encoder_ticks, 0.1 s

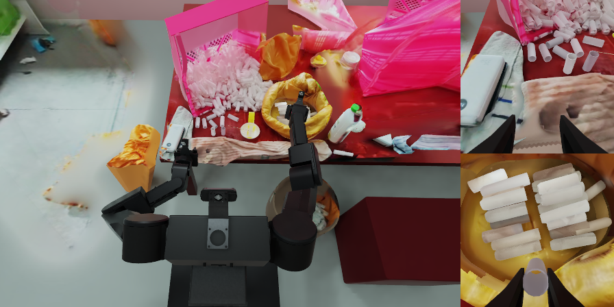R joints -54 19 23 -44 -27 -16 64, 675 -347 112, 48 -15 -86, -26 -97 2, 20. L joints 26 -34 -57 112 30 54 -39, 465 160 129, 88 -8 -47, -9 -100 0, 40. Camera -144 -30 1198, 48 0 -88, 2 -100 0
1434,2260,2308,1550,1741,1862,2773,20,2339,1666,1395,3327,2394,2663,1603,40

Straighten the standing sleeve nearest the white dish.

1435,2257,2305,1557,1737,1859,2774,7,2339,1666,1395,3327,2394,2663,1603,40
